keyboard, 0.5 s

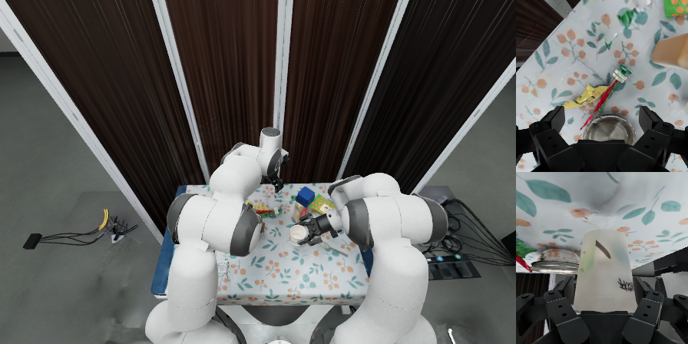R 165 1023 518, -87 47 -17, 19 0 -98, 67. L 41 920 714, 0 100 1, 73 0 -68, 85. Camera 1124, -1 75 66, 100 1 0

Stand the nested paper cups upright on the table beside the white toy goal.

R> a2 w1 L> w1
